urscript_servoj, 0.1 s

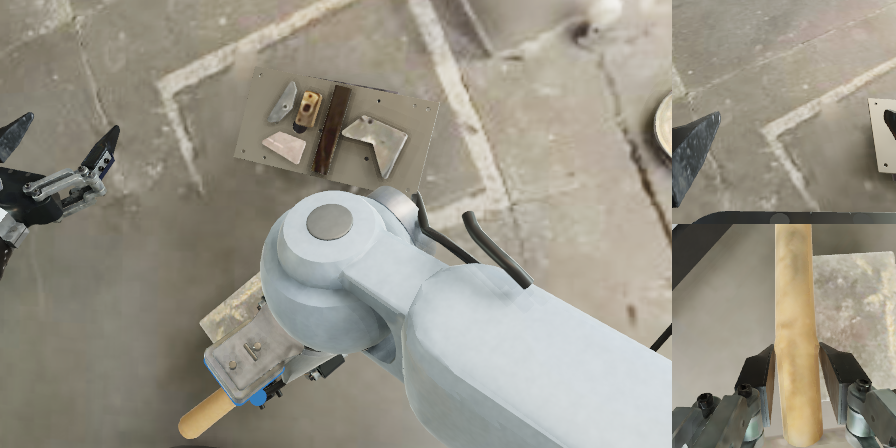R joints -36 54 -44 98 -18 -10 -65, 185 4 113, -33 38 -86, 76 65 0, 30. L joints 92 -70 -25 -115 -18 27 -4, 415 202 212, 79 -14 -59, -16 -99 2, 101. Camera 308 -201 728, 1 25 -97, 1 -97 -25
servoj([-0.6219, 0.9433, -0.7629, 1.7127, -0.3168, -0.1717, -1.1374]) # right
rq_move(181) # right
servoj([1.6099, -1.2150, -0.4339, -2.0019, -0.3166, 0.4796, -0.0754]) # left
rq_move(0) # left

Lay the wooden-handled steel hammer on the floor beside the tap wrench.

servoj([-0.6188, 0.9154, -0.7538, 1.7108, -0.3056, -0.1433, -1.1375]) # right
rq_move(255) # right
